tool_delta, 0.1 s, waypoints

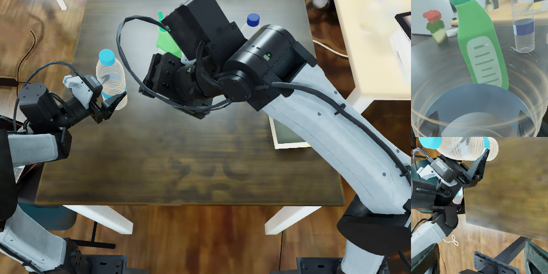R -84 434 292, -62 73 28, 75 66 -3, 68. L -242 611 440, 69 14 71, 67 24 -70, 60. Camera 749, -1 90 43, 100 1 0

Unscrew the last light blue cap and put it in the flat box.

R501499517500500499501 L514528474509487533490
